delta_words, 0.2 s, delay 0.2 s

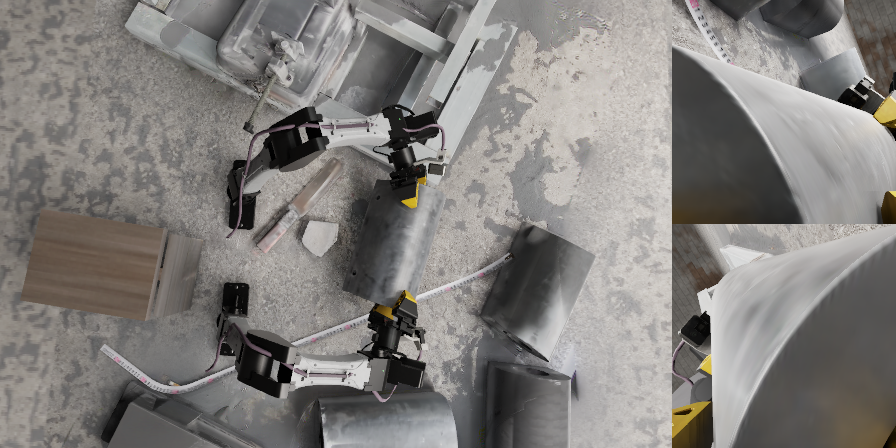R 152 1033 -81, 29 37 88, -51 84 -18, 62. L 203 1027 164, 32 25 -91, -38 -85 -37, 75. Camera 1188, 0 100 10, 100 0 0

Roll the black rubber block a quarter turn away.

R right 47 down 9 near 9 tipaway 2 ccw 1 tipleft 10 close 10 L right 36 up 2 near 7 tipaway 2 ccw 1 tipleft 14 close 12
